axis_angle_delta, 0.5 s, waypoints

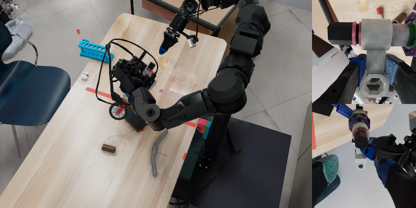R 292 -81 289, 27 73 -63, -28 69 67, 43. L 350 -3 248, 0 -68 -73, 34 69 -64, 20. Camera -20 739 1240, 21 -52 -83, -93 -38 0

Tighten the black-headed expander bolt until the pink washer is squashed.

right position: 0.9 1.4 -0.4; rotation: -0.56 -0.81 0.17 8.1; gripper: 4.3
left position: 0.0 0.0 0.0; rotation: 0.75 0.63 0.22 0.3; gripper: 0.0
